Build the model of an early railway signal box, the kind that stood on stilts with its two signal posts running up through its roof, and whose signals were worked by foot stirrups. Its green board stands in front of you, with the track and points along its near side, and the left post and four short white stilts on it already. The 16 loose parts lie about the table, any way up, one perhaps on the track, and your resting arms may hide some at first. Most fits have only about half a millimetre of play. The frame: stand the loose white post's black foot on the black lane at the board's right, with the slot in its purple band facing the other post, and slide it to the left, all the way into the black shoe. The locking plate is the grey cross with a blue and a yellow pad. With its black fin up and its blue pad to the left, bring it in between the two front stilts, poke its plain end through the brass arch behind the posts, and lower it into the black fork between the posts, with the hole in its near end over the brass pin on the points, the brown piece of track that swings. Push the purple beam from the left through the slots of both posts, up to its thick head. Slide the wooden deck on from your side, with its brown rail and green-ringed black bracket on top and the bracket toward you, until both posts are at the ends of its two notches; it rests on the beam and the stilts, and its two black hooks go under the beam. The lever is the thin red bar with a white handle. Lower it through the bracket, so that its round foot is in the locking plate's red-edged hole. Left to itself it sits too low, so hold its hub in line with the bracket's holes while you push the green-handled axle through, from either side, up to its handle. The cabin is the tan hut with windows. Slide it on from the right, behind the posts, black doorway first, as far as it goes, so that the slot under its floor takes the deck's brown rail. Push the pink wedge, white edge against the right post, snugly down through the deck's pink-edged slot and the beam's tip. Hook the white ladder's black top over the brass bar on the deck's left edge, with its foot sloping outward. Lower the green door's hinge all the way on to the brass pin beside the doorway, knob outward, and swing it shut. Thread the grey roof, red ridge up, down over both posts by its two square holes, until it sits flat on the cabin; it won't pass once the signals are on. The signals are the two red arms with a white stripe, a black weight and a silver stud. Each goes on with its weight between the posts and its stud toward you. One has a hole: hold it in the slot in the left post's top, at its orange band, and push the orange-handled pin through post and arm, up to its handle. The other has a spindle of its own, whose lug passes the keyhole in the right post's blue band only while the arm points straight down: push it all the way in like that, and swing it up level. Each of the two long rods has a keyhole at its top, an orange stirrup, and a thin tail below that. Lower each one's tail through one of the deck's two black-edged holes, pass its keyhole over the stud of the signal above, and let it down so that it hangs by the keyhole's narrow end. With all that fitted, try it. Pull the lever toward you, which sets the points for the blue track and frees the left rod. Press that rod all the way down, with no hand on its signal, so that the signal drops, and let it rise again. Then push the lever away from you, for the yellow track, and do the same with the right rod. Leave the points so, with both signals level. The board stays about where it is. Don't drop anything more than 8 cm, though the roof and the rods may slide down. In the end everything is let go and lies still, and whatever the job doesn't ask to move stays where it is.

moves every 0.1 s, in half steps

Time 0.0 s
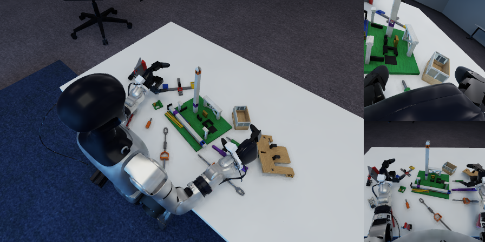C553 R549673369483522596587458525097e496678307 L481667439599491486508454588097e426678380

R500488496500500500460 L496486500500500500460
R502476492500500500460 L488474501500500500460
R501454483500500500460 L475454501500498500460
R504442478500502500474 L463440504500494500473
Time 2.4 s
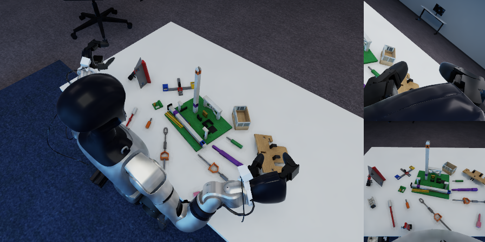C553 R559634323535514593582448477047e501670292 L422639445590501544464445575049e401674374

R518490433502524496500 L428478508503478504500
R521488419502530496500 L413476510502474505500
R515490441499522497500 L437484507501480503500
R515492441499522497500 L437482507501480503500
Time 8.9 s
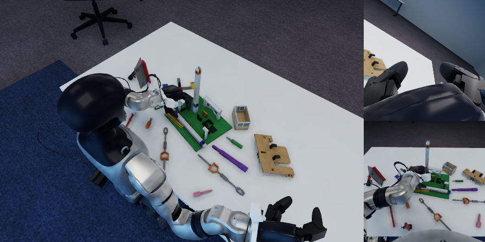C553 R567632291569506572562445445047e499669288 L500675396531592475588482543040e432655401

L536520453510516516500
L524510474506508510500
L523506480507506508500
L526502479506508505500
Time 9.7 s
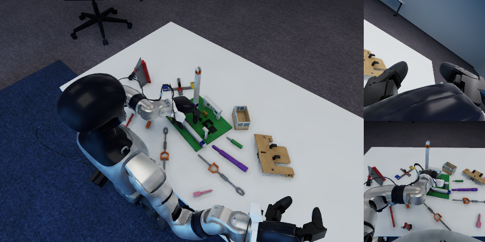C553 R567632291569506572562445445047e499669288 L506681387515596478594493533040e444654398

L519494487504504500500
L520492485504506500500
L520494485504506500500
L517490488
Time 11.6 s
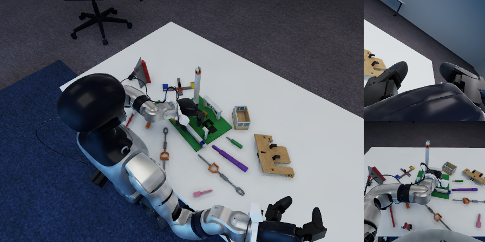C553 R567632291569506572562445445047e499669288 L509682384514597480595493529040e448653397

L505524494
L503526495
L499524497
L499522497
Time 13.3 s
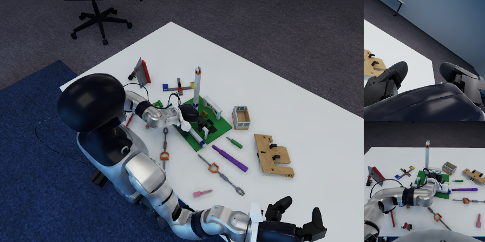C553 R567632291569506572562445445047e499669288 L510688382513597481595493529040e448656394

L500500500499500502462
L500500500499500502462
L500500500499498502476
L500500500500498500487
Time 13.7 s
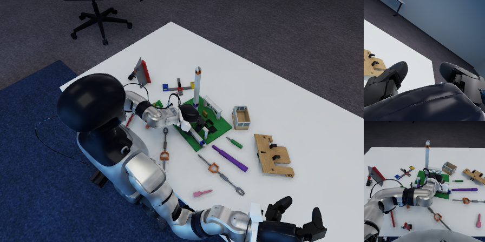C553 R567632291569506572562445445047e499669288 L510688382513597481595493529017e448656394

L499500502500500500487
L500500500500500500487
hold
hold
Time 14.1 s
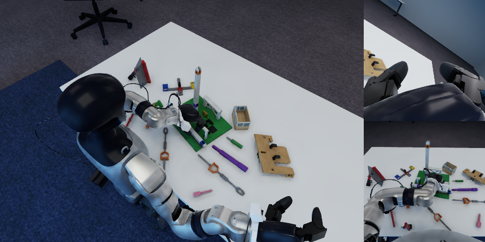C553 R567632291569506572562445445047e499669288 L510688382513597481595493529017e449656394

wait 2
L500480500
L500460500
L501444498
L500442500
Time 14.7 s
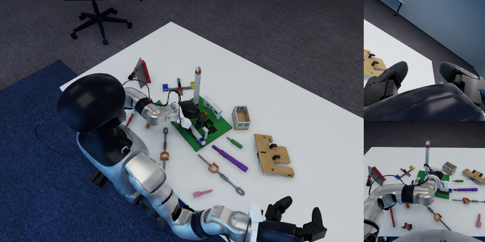C553 R567632291569506572562445445047e499669288 L510682382512597481595494530016e450653395

L500462500
L501480498
L501490498
L502492496
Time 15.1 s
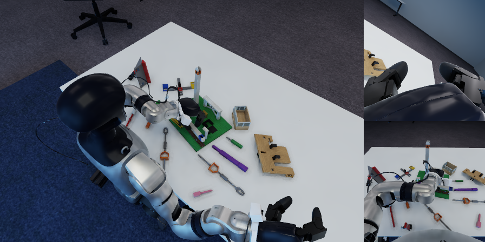C553 R567632291569506572562445445047e499669288 L510679382512597481595494530016e450650396

L504494497
L504494497
L504494497
L504496497
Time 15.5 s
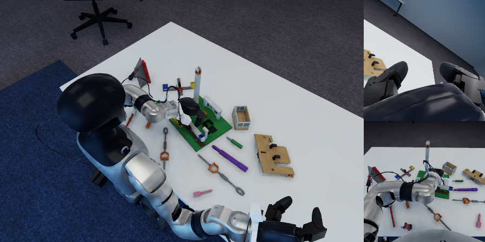C553 R567632291569506572562445445047e499669288 L510679383512597481595494531016e450650396

L504496497
L503496499
hold
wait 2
L491488496495506497490
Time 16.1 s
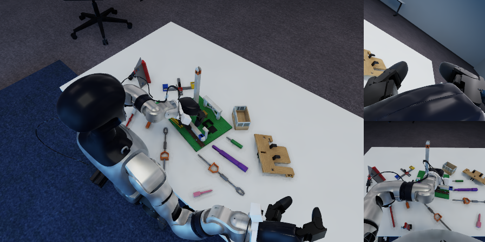C553 R567632291569506572562445445047e499669288 L510678383512597480595494530016e449650397

L479478492489510495490
L465462485482518491490
L451456481476520491490
L442452488469522492490
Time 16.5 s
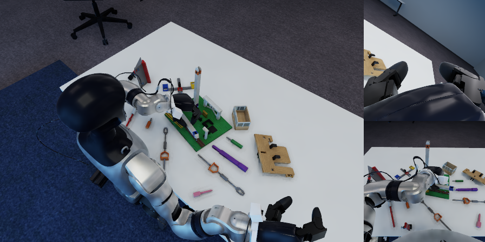C553 R567632291569506572562445445047e499669288 L504671381516594469598490520016e442649401

L441450490466524493490
L445448494464528492490
L450448494464530492490
L453448500463528494490
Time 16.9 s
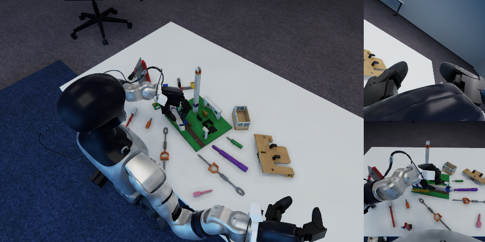C553 R567632291569506572562445445047e499669288 L496661379514584447599487505016e429650404

L457448502462528495490
L461448508461528499490
L464448510460526501490
L472444509459526503490
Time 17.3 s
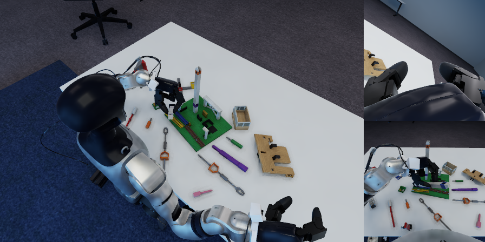C553 R567632291569506572562445445047e499669288 L490651380506570429598483490016e423650404

L475442506458524504490
L483428499455522507490
L490416489454520509490
L495406482452518513490
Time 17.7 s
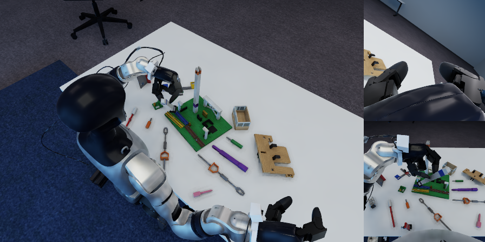C553 R567632291569506572562445445047e499669288 L488637378494553415596479481016e427648405

L496406480450516516490
L496442489464510516490
L496480498478504514490
L498504504489500510490
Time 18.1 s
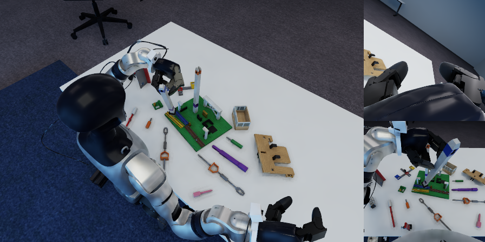C553 R567632291569506572562445445047e499669288 L489627375488538408595479478016e432644405

L496506503492500507490
L498506504494500508490
L498506504494500508490
L498506504495500506490
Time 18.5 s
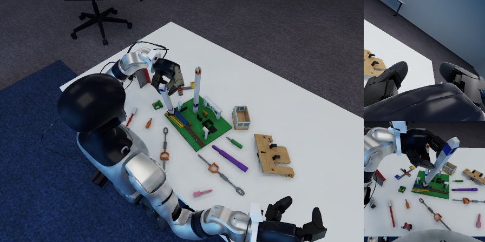C553 R567632291569506572562445445047e499669288 L488627376487536407596480479016e432644405

L497506501
L500504500
hold
hold
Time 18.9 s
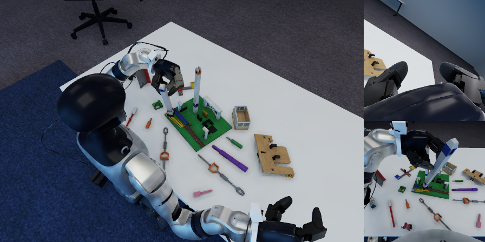C553 R567632291569506572562445445047e499669288 L488628376486535407596481479016e432645405

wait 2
R501500507500496500500e502500501
R503500526498490499500e504500502
R505500555497478501500e508498506
R505502587497464501500e513498510
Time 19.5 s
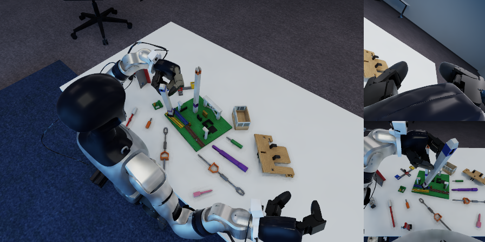C553 R568632297564508576566444450047e500669289 L488628376486534407596481479016e432645405

R501502614496454500500e517498515
R493504636496444500500e518496518
R481506655495436502500e521496521
R465508667493428501500e522494524
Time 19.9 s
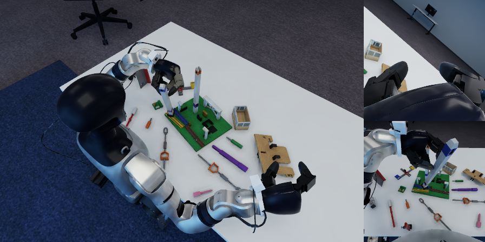C553 R566633321535510593579443477047e503668292 L488628376486534407596481479016e432645405

R446510674493424501500e523494526
R426514675490420502500e523492526
R407516668489418504500e524492529
R389520658489416504500e524490529
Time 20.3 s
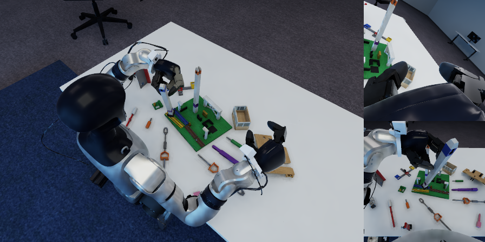C553 R552636351488517598581445519047e507667297 L488628376486534407596481479016e432645405

R375522642489414504500e521490530
R364524623488416503500e521488530
R361526602487420505500e519488529
R361528582486424507500e518488528
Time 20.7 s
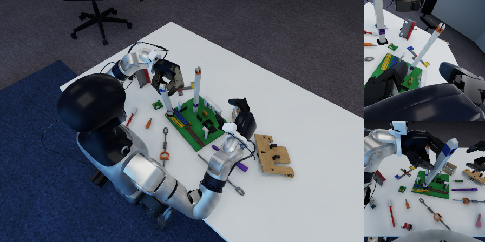C553 R529641372443524578562451561047e510665301 L488628376486534407596481479016e432645405

R363528563488426507500e518488528
R372528545487432509500e515488525
R384526529487440509500e514488522
R401522517487448509500e512488521
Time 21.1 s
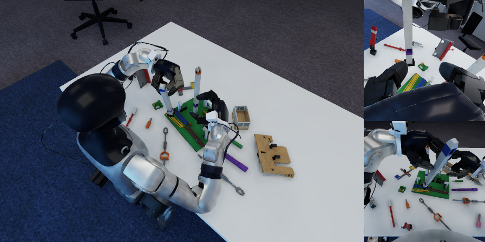C553 R506648379416526547536461585047e513663305 L488628376486534407596481479016e432645405

R417516507489456508500e509490518
R432510503493464506500e508492515
R451504501496474505500e506494512
R469496501501482503500e504496511
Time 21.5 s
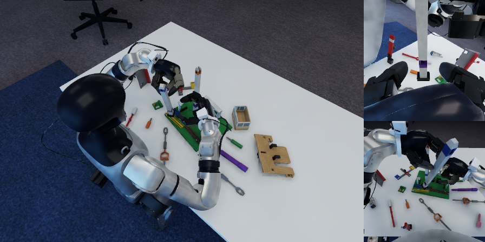C553 R495652379407525528519469593047e514662307 L488628376486534407596481479016e432644405

R487490500504492502500e503498508
R495486502504496500500
R499484502
R501484503
R501484503
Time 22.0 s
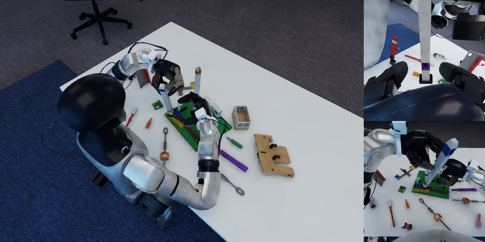C553 R494652379407525525517469594047e514662307 L488628376486534407596481479016e432644405

R501484503
R504488502
R502492501
R502494501
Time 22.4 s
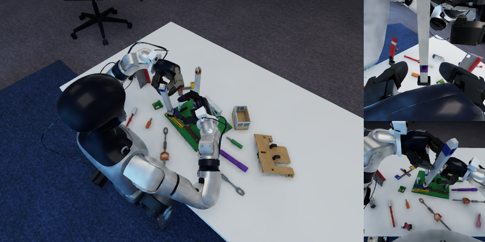C553 R494650379407525525516467593047e515661308 L488628376486534407596481479016e432644405

hold
hold
hold
hold
R500500500500500500487
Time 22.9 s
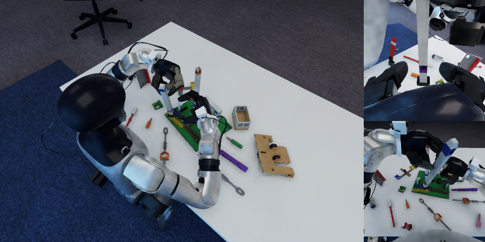C553 R494650379407525526517467593045e515661308 L488628376486534407596481479016e432644405

R500500500500500500487
R500500500500500500491
hold
hold
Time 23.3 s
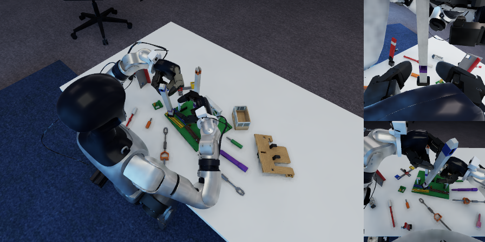C553 R494650379407525526517467593036e515661308 L488628376486534407596481479016e432644405

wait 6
R488504503
R478508505
R473510505
R476512504
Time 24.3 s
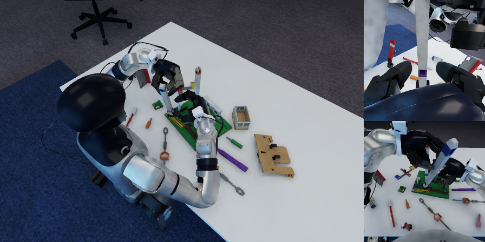C553 R491650380406524525516467593036e514662309 L488628376486534407596481479016e432644405

R480512504
R481510502
R483510503
R481510502
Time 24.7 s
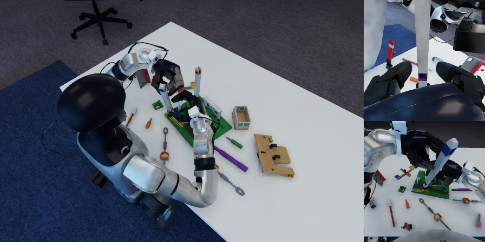C553 R488651381406524525517467593036e514663309 L488628376486534407596481479016e432644405

R485510504
R490508502
R496506500
R496504498
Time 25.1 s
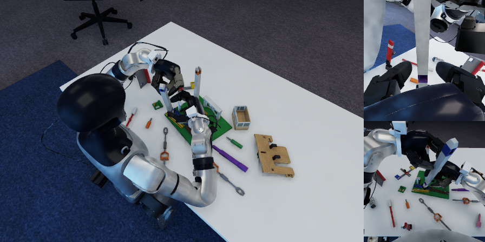C553 R487652381406524525517467593036e513663310 L488628376486534407596481479016e432644405

R496504498
hold
hold
hold
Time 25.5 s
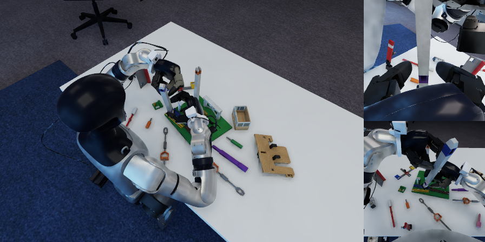C553 R486652381406525525516467593036e513664310 L488628376486534407596481479016e432644405

R500500500498502499466
R500500500498502499466
R500500500500500500478
R500498500500500500488
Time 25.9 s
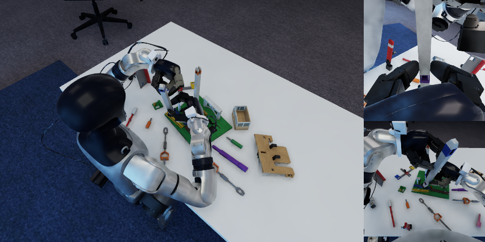C553 R486652381407525526517468593016e513663309 L488628376486534407596481479016e432644405

R502498501500500500488
R500498500500500500488
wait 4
L500500500502500501515
L500500500502500501515
L499500502500500500512
L499502502499500502508
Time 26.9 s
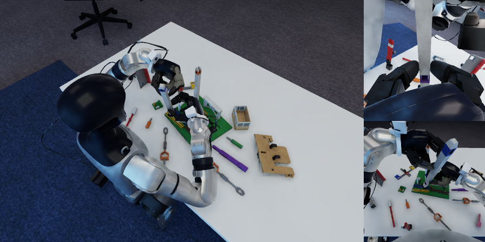C553 R487653381407526526517468593016e513663309 L488628376486535407596481479019e432644405

L499502502499500502507
L499502502500498500506
L499502502500498500505
L500502500500500500505
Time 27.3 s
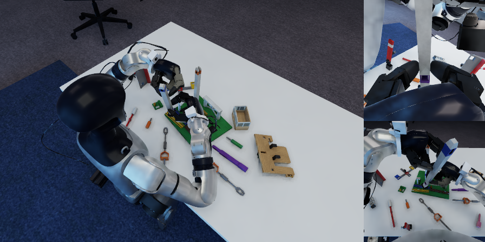C553 R487653381407526526517468593016e513663309 L488628376486535407596481479020e432644405

L500500500500500500505
L500500500500498500505
L500500500500498500505
L500500500500500500505
L500500500500500500505
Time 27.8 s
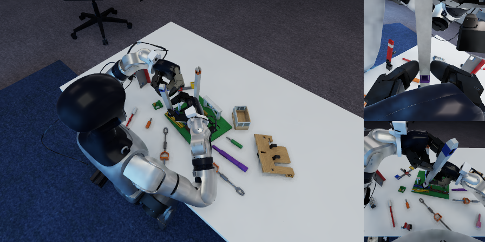C553 R487652381407526526517468593016e513663309 L488628376487535407596481479021e432644405

L501496512
L501492521
L503490526
L503492521
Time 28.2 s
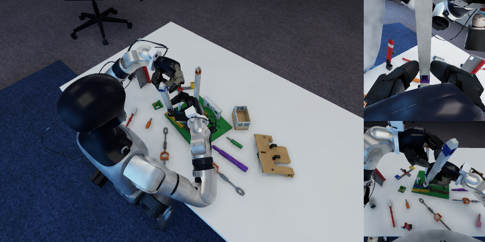C553 R487652381407526526517468593016e513663309 L488627379486534407596481479021e432643405

L503494517
L503496517
L503494517
L503496517
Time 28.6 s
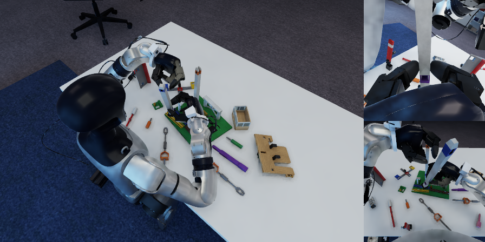C553 R487652381407526526517468593016e513663309 L489626382487533407596481479021e432642406

L502498510
L502500505
hold
hold
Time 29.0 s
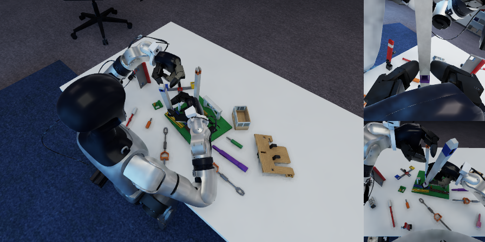C553 R487652381407526526517468593016e513663309 L489626383487533407596481480021e432642406

hold
hold
hold
hold
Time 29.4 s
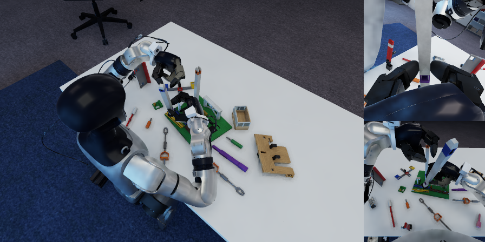C553 R487652381407526526517468593016e513663309 L489626383487534407596481479021e431642406

hold
L480500515502486496500
L459502529504470491500
L447500537504460487500
L444496533503462484500
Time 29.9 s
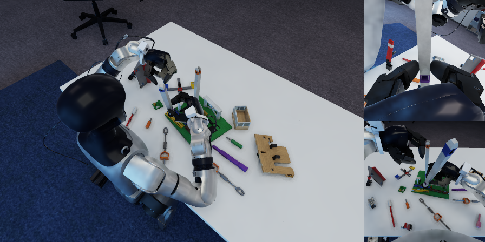C553 R487652381407526526517468593016e513663309 L482627390506538408598478497021e421644405

L444496533503460484500
L443496535505460485500
R530492503496514505490 L443494535505460485500
R557486505489528508490 L443492535506460483500
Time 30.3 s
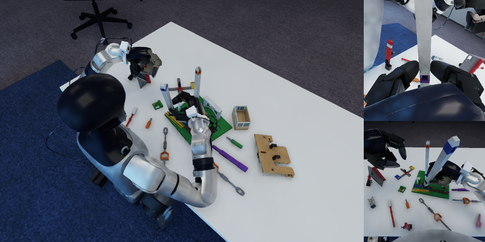C553 R489651381408525530521469593016e514663309 L472628397532539414593472522021e407648401

R577486506483538512490 L443494537506460483500
R582490506481540513490 L443494537508458484500
R585502507481542513490 L442492539508458484500
R586514506481542511490 L444494540510456485500
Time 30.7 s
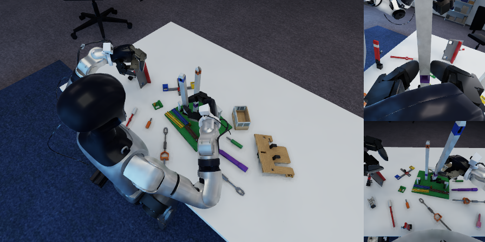C553 R502650382415523548544480587016e515660307 L461628404555537425583464543021e398652394

R583528506483542512490 L444496542509456486500
R582538506483540512490 L447500541508458488500
R560534504487530509490 L461500530506468492500
R556542503488526507490 L465502528505470494500
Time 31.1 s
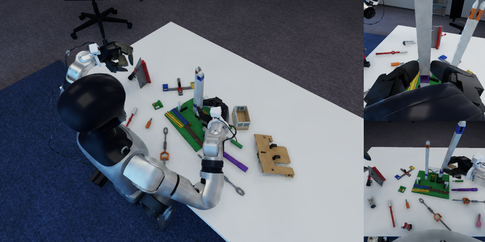C553 R514655384425522562562490578016e515660307 L452628411573536441569456558021e393656388

R559552502488528507490 L461504530503470493500
R559552502488528506490 L461506530501470494500
R554556503487526505490 L458506533503468493500
R556560504486528507490 L454508536503462493500
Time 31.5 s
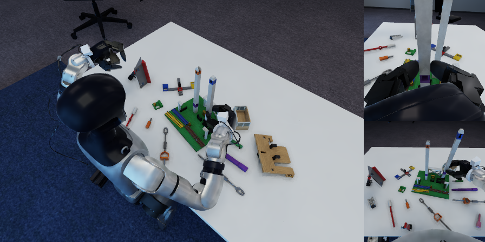C553 R523663384435523572574497568016e514662307 L445628416584532456555452568021e392659384

R544550501488522506490 L465508528503470495500
R531546499492516503490 L462508528504468495500
R524546500493512501490 L454508536503464493500
R517550501496508500490 L444510542503456493500
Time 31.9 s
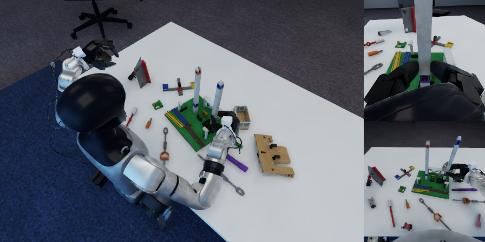C553 R528671385441524577580502560016e513664308 L437628422593528475537447576021e391663380

R509548500 L442510543503456493500
R503530499 L442512543503454493500
R500516500 L442512543504454491500
R500508500 L442510543504454491500
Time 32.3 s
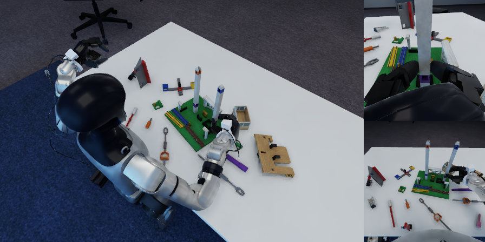C553 R529675385442525578581502559016e511666308 L426629429598521501511443581021e392666376

R501506498 L440510542502456492500
R501506498 L440512542502456492500
R501504498 L442514543502454492500
R501504498 L442514543503454493500
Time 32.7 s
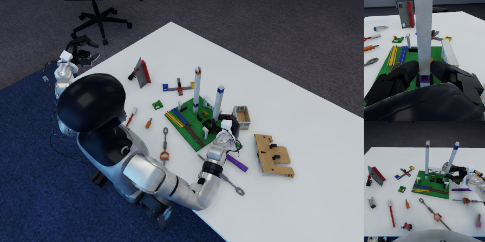C553 R529675385442525578581502559016e511666308 L415630436595513528485441579021e393669374

L444512542503456493500
L449512538503460495500
L456512532501466494500
L466512526499472497500
